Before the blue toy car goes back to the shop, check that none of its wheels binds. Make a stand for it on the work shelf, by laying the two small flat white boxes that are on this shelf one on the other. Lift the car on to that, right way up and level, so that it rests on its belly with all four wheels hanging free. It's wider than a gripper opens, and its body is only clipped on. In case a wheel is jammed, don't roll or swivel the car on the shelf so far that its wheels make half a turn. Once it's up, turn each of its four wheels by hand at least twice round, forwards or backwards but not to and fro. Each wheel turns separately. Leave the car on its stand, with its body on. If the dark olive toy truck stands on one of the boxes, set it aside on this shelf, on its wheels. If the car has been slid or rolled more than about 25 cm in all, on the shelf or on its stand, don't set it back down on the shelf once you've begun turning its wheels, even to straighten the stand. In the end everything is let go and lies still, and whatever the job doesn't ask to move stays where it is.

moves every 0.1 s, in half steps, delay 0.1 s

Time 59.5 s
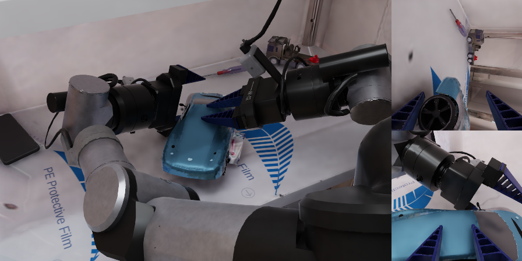C539 R506613408409533525527500596040e625621389 L504625437564532570522405523086e487595332

R502504501 L473470437
R502504501 L473486447
R503504499 L483508469
R503504499 L515522527
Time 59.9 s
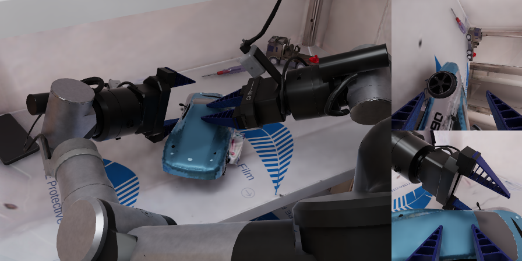C539 R506613408409533525527500596040e625621389 L499622428564532570522405523086e482597324

R502504501 L539522581
R502504501 L540502565
R503504499 L508488520
R503504499 L480480469
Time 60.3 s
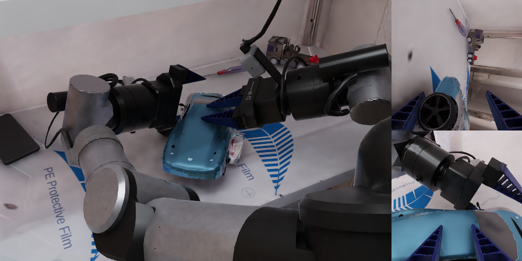C539 R506613408409533525527500596040e625621389 L504625437564532570522405523086e487596332

R502504501 L473470437
R502504501 L473486445
R503504499 L483508469
R503504499 L516522530
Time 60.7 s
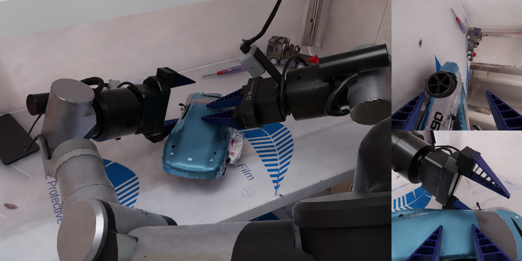C539 R506613408409533525527500596040e625621389 L499622428564532570522405523086e482598324

R502504501 L539522581
R502504501 L539502563
R503504499 L509488518
R503504499 L481478467
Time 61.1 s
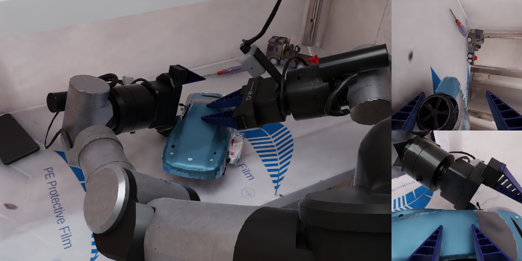C539 R506613408409533525527500596040e625621389 L504625437564532570522405523086e487596332

R502504501 L473470437
R502504501 L472486446
R503504499 L483508469
R503504499 L514522529
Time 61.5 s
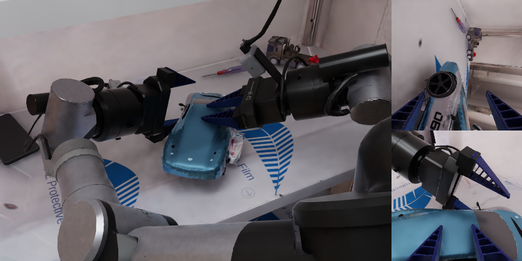C539 R506613408409533525527500596040e625621389 L499622428564532570522405523086e482598324

R502504501 L539522581
R502504501 L540502565
R503504499 L509488518
R503504499 L480478469
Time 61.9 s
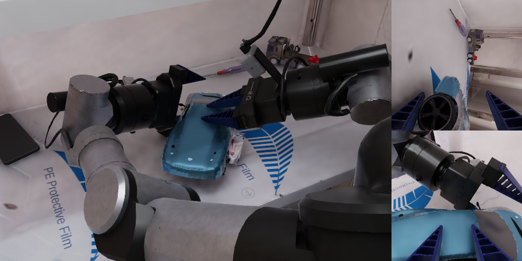C539 R506613408409533525527500596040e625621389 L504625437564532570522405523086e487596332

R502504501 L472468439
R502504501 L473486447
R502504501 L483508469
R503504499 L493514485
